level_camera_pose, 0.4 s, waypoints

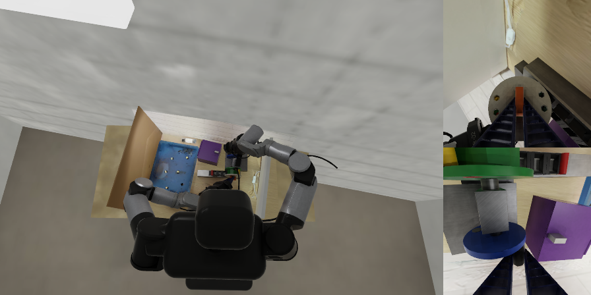R 54 1254 366, -27 96 1, -96 -27 4, 17. L 70 1272 223, 65 53 54, -65 76 3, 11. Camera 1362, 1 95 30, 100 -1 0
R513814342473596501404473504017 L518818306565553554435576503011

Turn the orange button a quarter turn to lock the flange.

R517811342475597501403475504000 L518818306565553554436576503000
